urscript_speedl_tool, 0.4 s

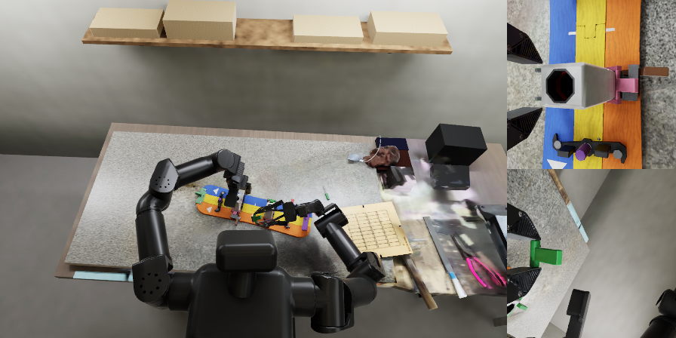R 15 1184 500, -98 16 -14, -20 -44 88, 32. L -61 1274 678, 4 98 21, -97 -1 23, 53. Camera 1344, 0 85 53, 100 0 0

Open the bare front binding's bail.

speedl(in_tool([0.000, 0.000, 0.000, 0.00, 0.00, 0.00]), a=5) # right
rq_move(255) # right
speedl(in_tool([0.000, 0.000, 0.033, 0.00, 0.00, 0.00]), a=5) # left
rq_move(120) # left
